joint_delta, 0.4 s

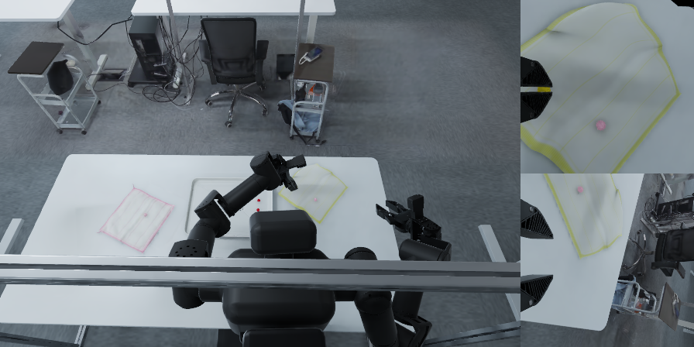R joints 21 -19 -47 -134 0 54 67, 376 -440 168, 76 32 -56, 38 -92 0, 41. L joints -55 3 -58 -70 -11 56 -63, 525 -98 49, 7 -47 -88, -99 -15 1, 7. Camera -194 29 1246, 55 2 -83, 2 -100 -1

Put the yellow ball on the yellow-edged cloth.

R500500500500500500500501 L493479490562524443529500
